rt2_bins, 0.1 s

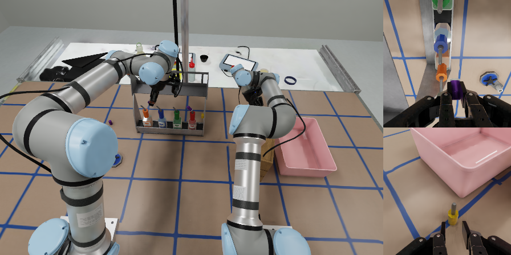R 741 -464 48, -43 -56 -71, -79 61 0, 29. L 601 150 249, 0 34 -94, -100 -1 0, 16. Camera -110 -63 949, 63 1 -78, 4 -100 1

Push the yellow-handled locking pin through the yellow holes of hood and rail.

0 128 128 128 128 128 128 174 128 128 128 128 128 128 255
